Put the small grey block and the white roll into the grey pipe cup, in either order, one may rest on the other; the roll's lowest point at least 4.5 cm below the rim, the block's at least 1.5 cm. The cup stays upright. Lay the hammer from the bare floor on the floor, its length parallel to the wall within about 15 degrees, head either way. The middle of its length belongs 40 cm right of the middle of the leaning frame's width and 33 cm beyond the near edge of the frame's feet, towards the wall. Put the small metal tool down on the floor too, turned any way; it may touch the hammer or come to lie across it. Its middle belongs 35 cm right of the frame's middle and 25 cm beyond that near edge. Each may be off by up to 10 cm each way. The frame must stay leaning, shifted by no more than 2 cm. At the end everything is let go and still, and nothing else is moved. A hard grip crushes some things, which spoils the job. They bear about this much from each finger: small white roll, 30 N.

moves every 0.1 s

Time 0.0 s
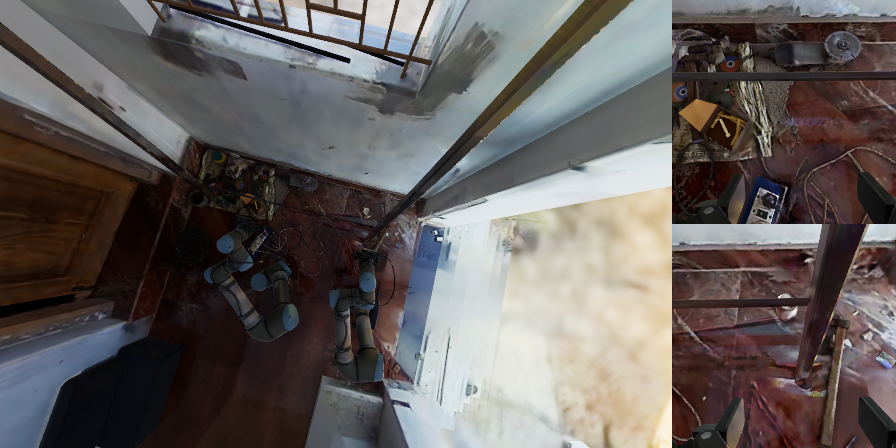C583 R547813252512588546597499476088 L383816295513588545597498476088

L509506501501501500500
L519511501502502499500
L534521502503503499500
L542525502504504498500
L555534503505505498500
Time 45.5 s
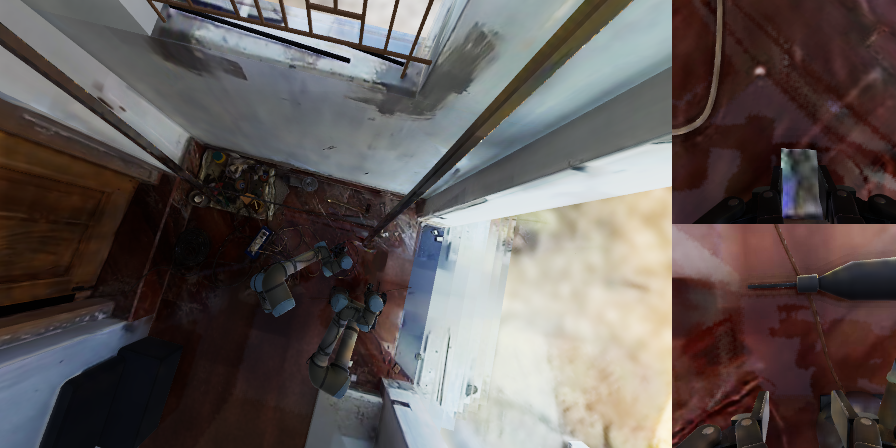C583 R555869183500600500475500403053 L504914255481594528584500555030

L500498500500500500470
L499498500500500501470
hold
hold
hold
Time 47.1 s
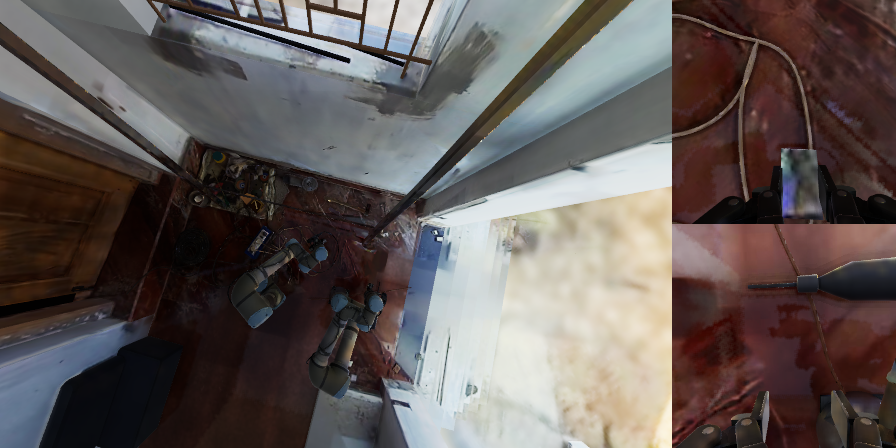C583 R555869183500600500475500403053 L463893270482594529584500554030

L431478524
L431479524500500499490
L429480523
L429481523501501498490
L428482523
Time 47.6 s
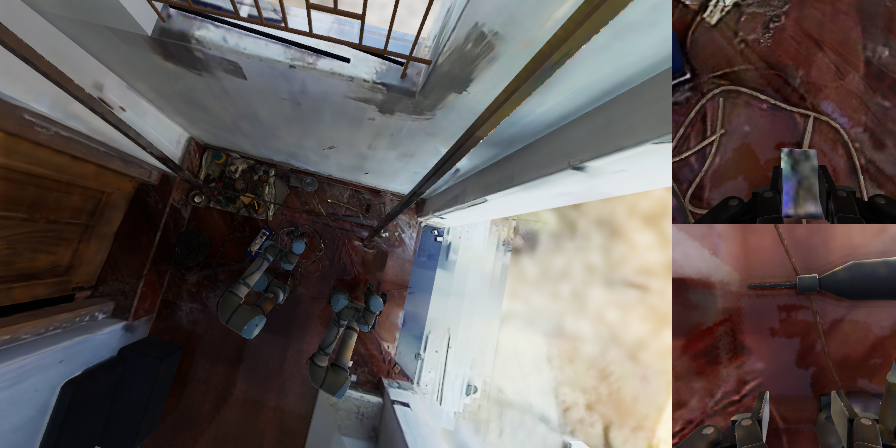C583 R555869183500600500475500403053 L431884280484594529585498553030

L428483522
L428484521501501499490
L428486520
L427487519
L427487519501501499490
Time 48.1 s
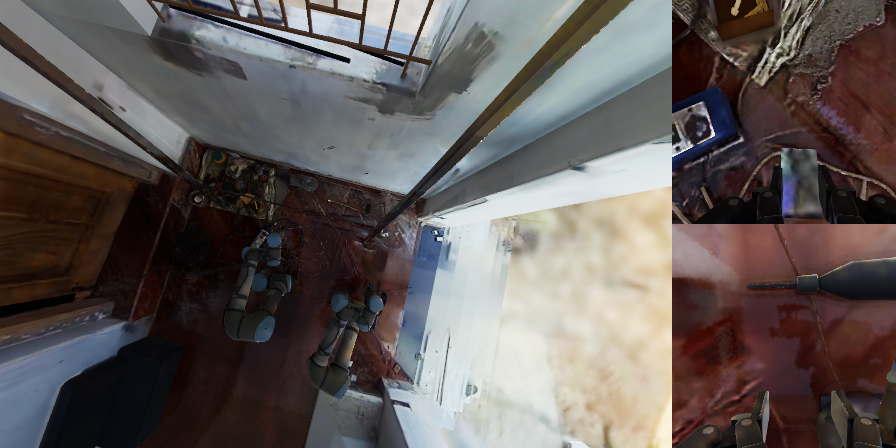C583 R555869183500600500475500403053 L402878289485594531585496552030

L426489518
L427490518501501498490
L426491517
L426490517501501498490
L425492516
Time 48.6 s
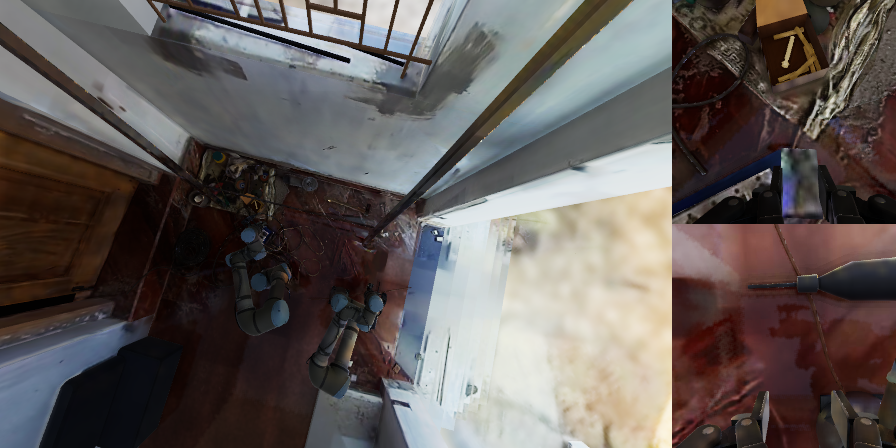C583 R555869183500600500475500403053 L365872298488594532586493551030

L425494516501501498490
L425495516
L424495516502501498490
L425497516
L425498516501502499490
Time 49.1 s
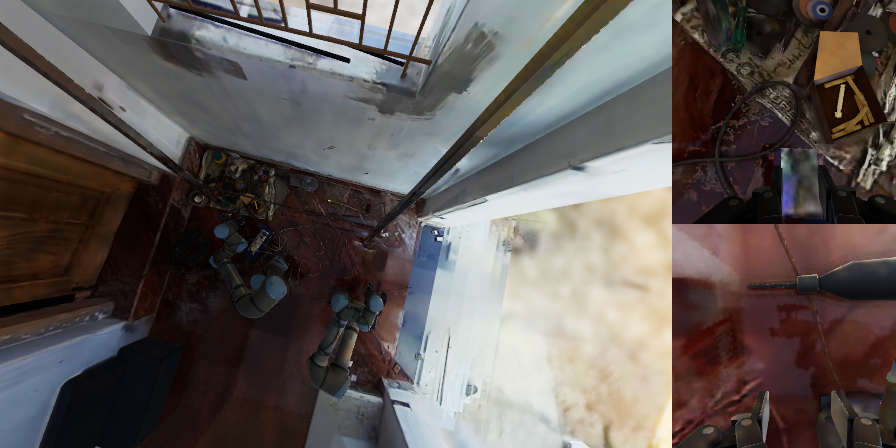C583 R555869183500600500475500403053 L331871305491594534586490550030

L425499517
L424500517501501499490
L425502518
L425503519501501499490
L426504521
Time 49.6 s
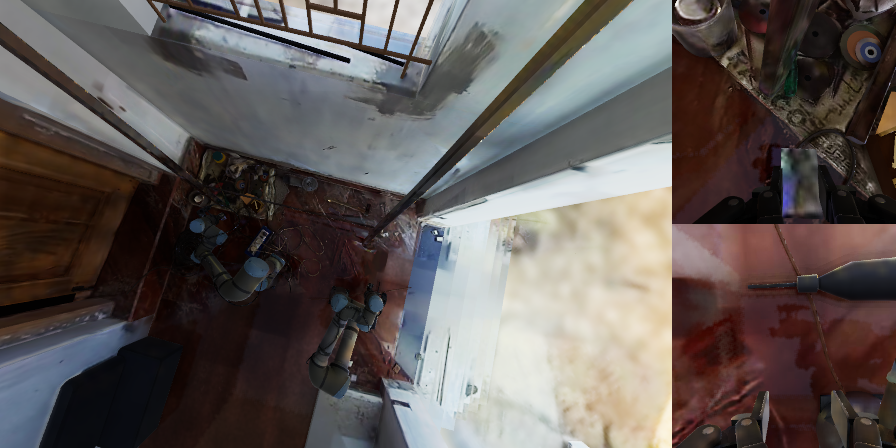C583 R555869183500600500475500403053 L297871313493594535587489548030

L426505522
L428506525500500501490
L429507528
L432509533499500502490
L433510536498499503490
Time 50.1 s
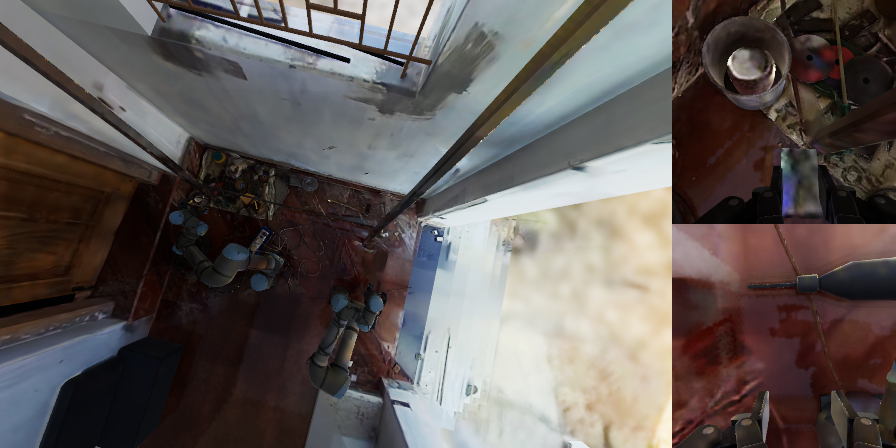C583 R555869183500600500475500403053 L264874326491594534587491548030

L439512540498499504490
L443512543498498504490
L454511540498498504490
L462509536497498504490
L477507525498499503490
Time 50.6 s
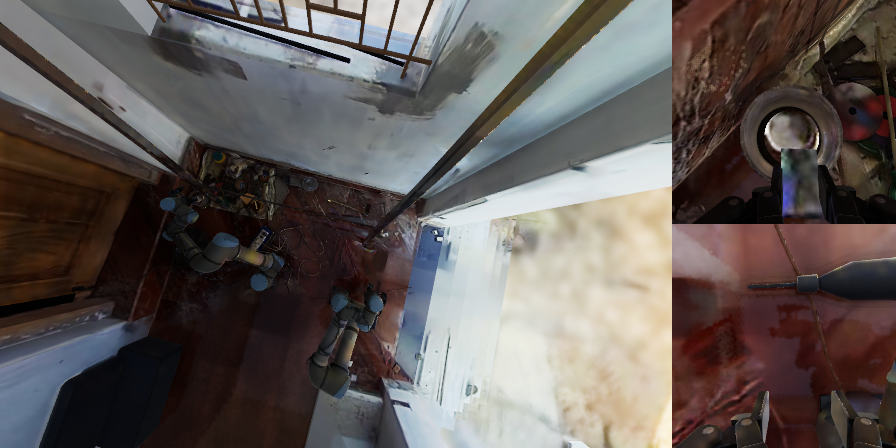C583 R555869183500600500475500403053 L242879343484594530586498551030

L485505519
L495503508
L497501504
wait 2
L498504503
L496507507
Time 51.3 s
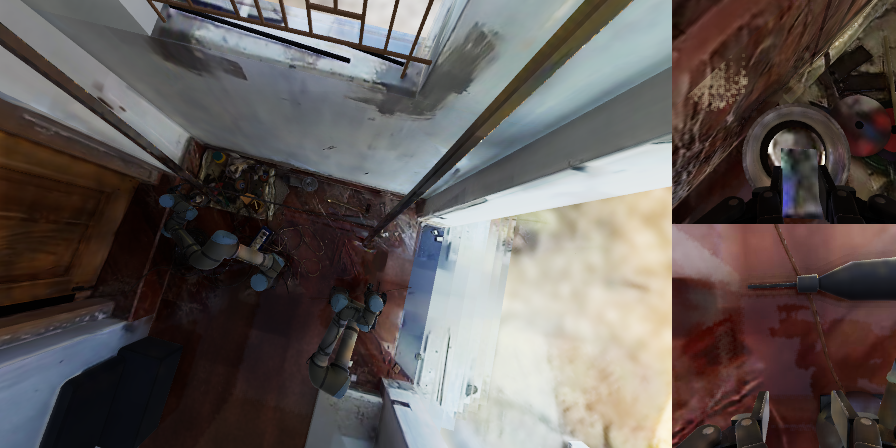C583 R555869183500600500475500403053 L239880347483594530586499551030

L494515510
L493521511499500501490
L495527508
L497528505
L499524502
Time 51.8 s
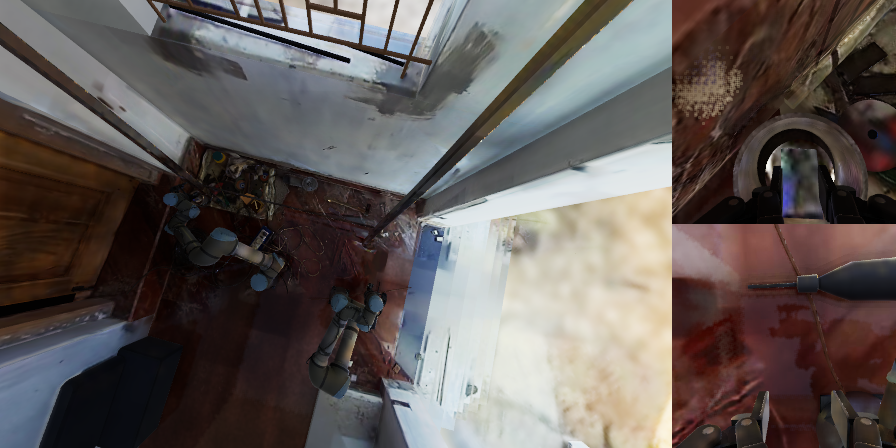C583 R555869183500600500475500403053 L237890351482594529586500551030

L500521500
L500513500
L501509499
L500504500500500500514
L501503500500500500513
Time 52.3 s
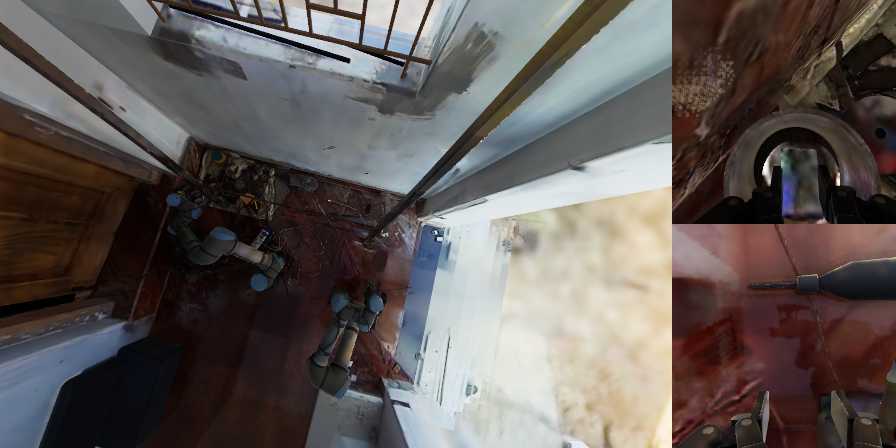C583 R555869183500600500475500403053 L237894351483594529586500551032

L500501500500500500513
L500501500500500500509
hold
hold
L500496500
L500491500
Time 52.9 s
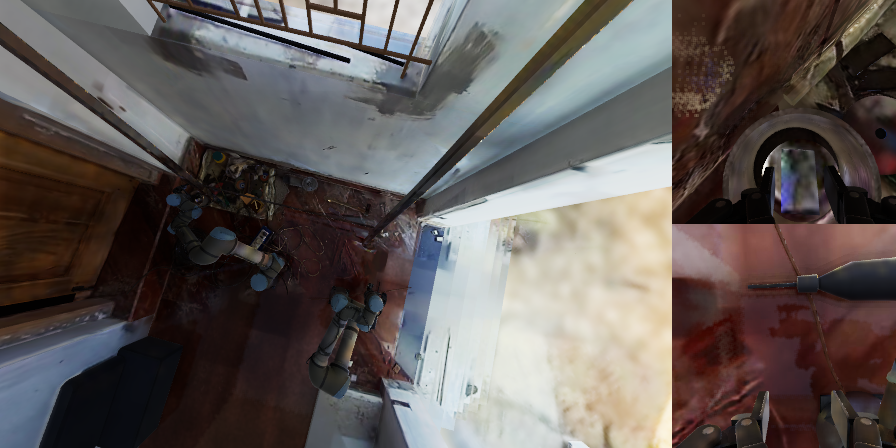C583 R555869183500600500475500403053 L237895351483594529586500551043

L500482500
L499474500
L500466498
L501461497
L505452491
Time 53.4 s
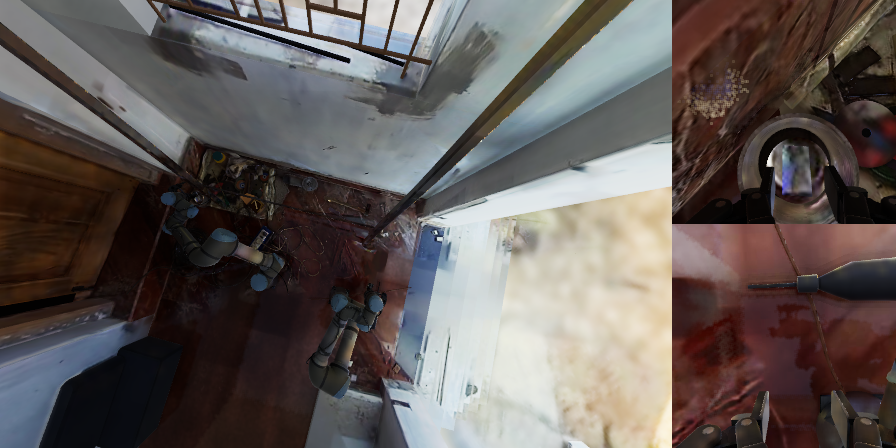C583 R555869183500600500475500403053 L238883350483594529586500551043

L507448487
L511446480
L513448477
L513454477
L512461480
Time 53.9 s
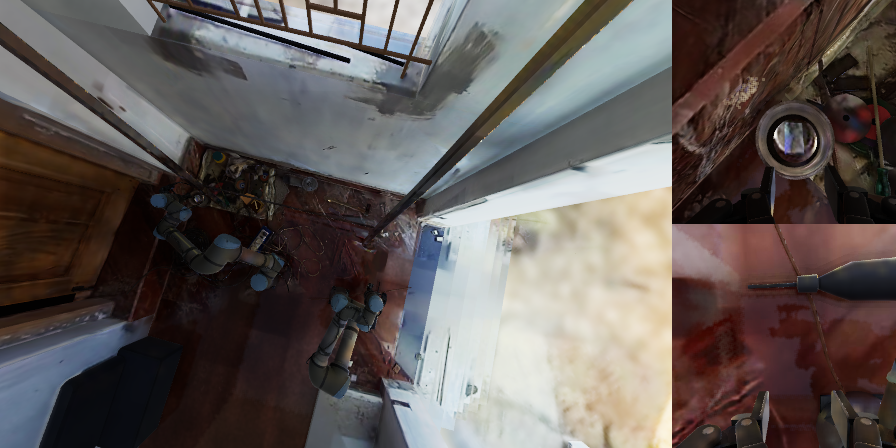C583 R555869183500600500475500403053 L242862342483594529586500551043

L509473486
L506480490
L503491495
L501495497
hold
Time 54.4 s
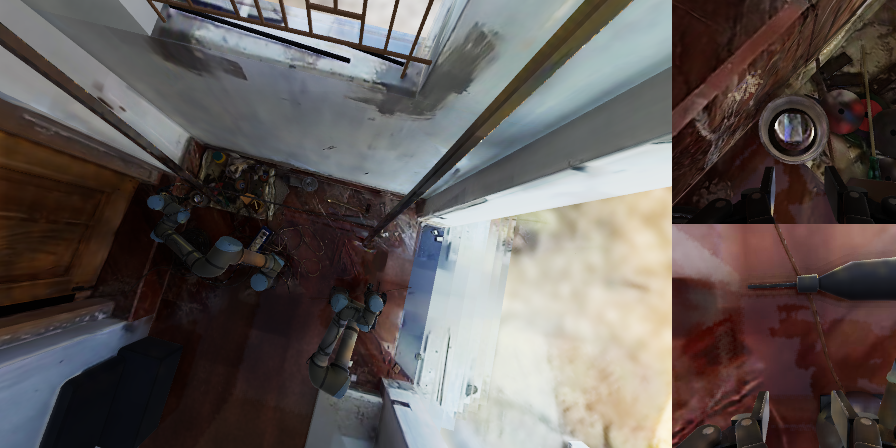C583 R555869183500600500475500403053 L245855338483594529586500551043

L500498500
L500498500
L500498500
L500498500
hold
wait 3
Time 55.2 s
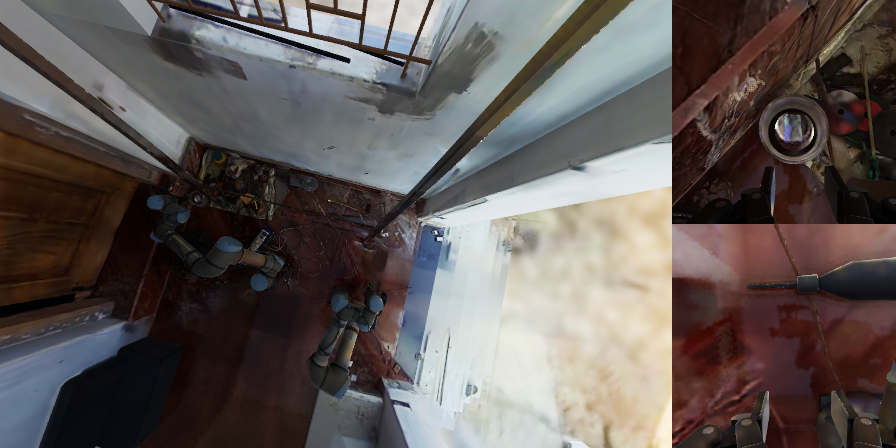C583 R555869183500600500475500403053 L245855338483594529586500551043

hold
hold
hold
hold
hold
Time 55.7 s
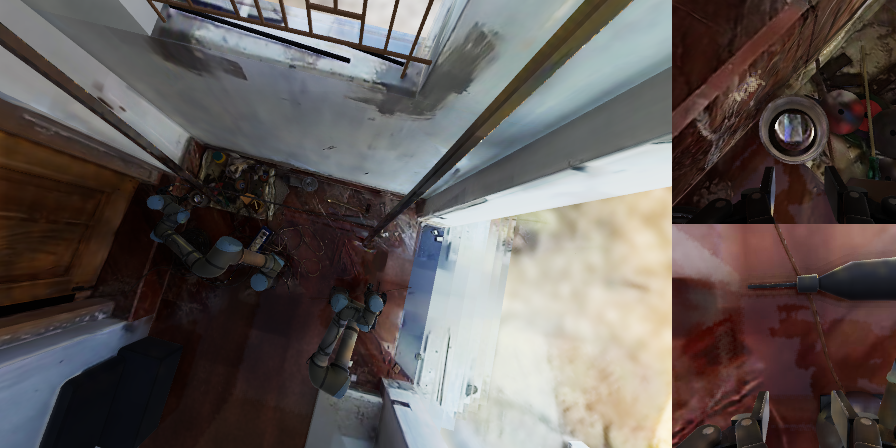C583 R555869183500600500475500403053 L245854338483594529586500551043

hold
hold
hold
hold
hold
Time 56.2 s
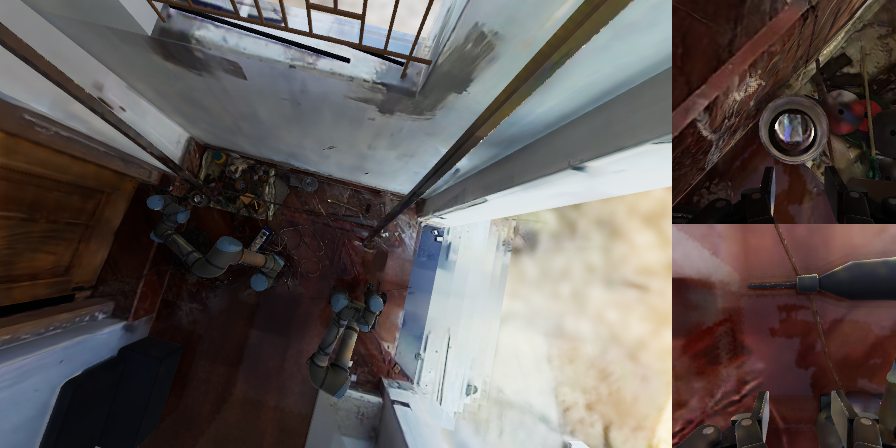C583 R555869183500600500475500403053 L245854338483594529586500551043

done
